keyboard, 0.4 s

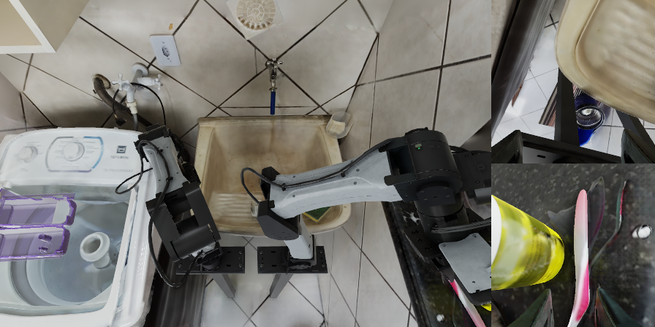R 337 463 83, 46 73 -51, -89 41 -22, 31. L -207 724 366, 8 100 -3, 90 -6 42, 66. Camera 511, -2 84 54, 100 3 0

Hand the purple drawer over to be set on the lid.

R> x1 L> d93 f60 w40 i4 e17 l8
